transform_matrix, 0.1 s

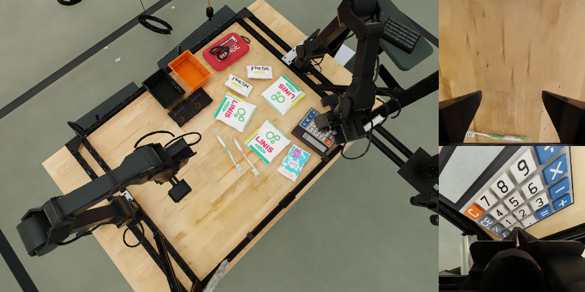R -274 -340 36, -9 -19 -98, 87 -50 2, 0. L -23 263 143, 0 0 -100, 100 -1 0, 77. Camera -198 199 888, 18 -17 -97, -67 -74 0
right matrix: 0.488 0.868 -0.091 -0.274 0.847 -0.496 -0.192 -0.340 -0.212 0.016 -0.977 0.036; gripper: 0.000
left matrix: 0.011 1.000 0.003 -0.023 1.000 -0.011 0.003 0.263 0.003 0.003 -1.000 0.143; gripper: 0.077

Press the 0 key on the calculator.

right matrix: 0.483 0.869 -0.106 -0.278 0.845 -0.495 -0.204 -0.343 -0.230 0.009 -0.973 0.027
left matrix: 0.012 1.000 0.003 -0.023 1.000 -0.012 0.003 0.263 0.003 0.003 -1.000 0.143; gripper: 0.078
